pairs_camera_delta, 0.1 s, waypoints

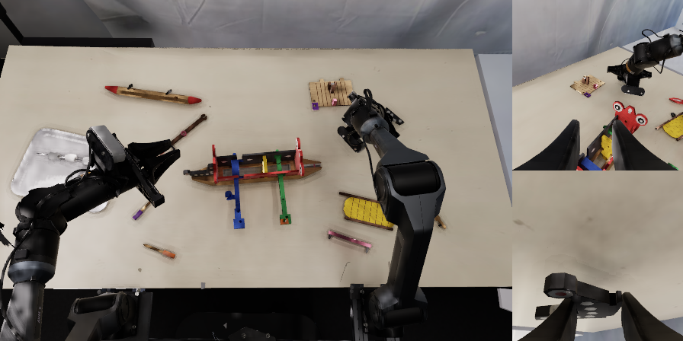R 333 -148 1014, 48 -12 87, -65 -72 25, 31. L -158 -36 671, 75 -46 47, 64 67 -38, 20. Camera 933, 2 -34 -94

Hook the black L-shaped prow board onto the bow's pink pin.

R: position x=-15 y=-4 z=-16 rotation rx=+3.3 ry=-3.9 rz=+6.0 grip=-31 | L: position x=+0 y=+0 z=+0 rotation rx=+0.0 ry=+0.3 rz=+0.0 grip=+2
